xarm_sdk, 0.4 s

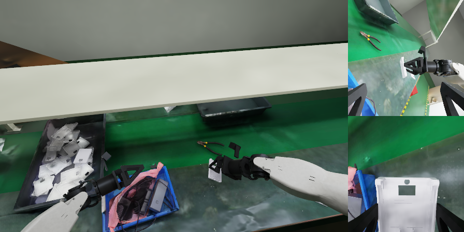R 532 -129 143, 38 50 -78, -7 -82 -57, 67. L 477 193 246, 54 -83 -9, -39 -35 85, 89. Base. Camera 156 60 837, 71 0 -70, -1 -100 0
right.set_servo_cartesian([531.9, -128.8, 142.8, -143.9, -16.2, -16.4])
right.set_gripper_position(631)
left.set_servo_cartesian([477.0, 192.6, 245.8, 96.3, -30.8, 29.9])
left.set_gripper_position(842)
base.move(0.0, 0.0, 0.0)

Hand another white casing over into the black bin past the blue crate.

right.set_servo_cartesian([522.0, -112.3, 176.7, -127.8, -18.8, -17.4])
right.set_gripper_position(247)
left.set_servo_cartesian([464.3, 155.6, 243.9, 90.4, -28.0, 29.3])
left.set_gripper_position(850)
